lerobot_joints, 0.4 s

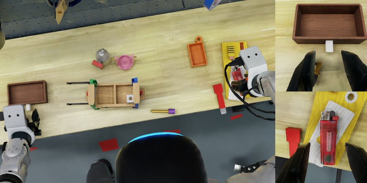R joints -47 -60 56 32 71 42 15, 263 -269 40, 24 13 -96, 22 -97 -8, 49. L joints -16 65 -49 24 -75 -11 -1, 244 315 20, 70 1 -71, 2 -100 0, 37. Camera 103 32 1029, 17 -2 -99, -11 -99 0
{"right_j1.pos": -46.5, "right_j2.pos": -60.1, "right_j3.pos": 56.1, "right_j4.pos": 31.6, "right_j5.pos": 70.9, "right_j6.pos": 42.3, "right_j7.pos": 15.0, "right_grip.pos": 60, "left_j1.pos": -15.7, "left_j2.pos": 65.0, "left_j3.pos": -48.7, "left_j4.pos": 24.4, "left_j5.pos": -75.0, "left_j6.pos": -11.2, "left_j7.pos": -1.0, "left_grip.pos": 45}

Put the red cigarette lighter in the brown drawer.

{"right_j1.pos": -47.4, "right_j2.pos": -56.5, "right_j3.pos": 57.3, "right_j4.pos": 36.4, "right_j5.pos": 68.8, "right_j6.pos": 40.6, "right_j7.pos": 16.5, "right_grip.pos": 60, "left_j1.pos": -19.8, "left_j2.pos": 60.3, "left_j3.pos": -49.4, "left_j4.pos": 32.3, "left_j5.pos": -73.4, "left_j6.pos": -11.0, "left_j7.pos": -4.1, "left_grip.pos": 44}
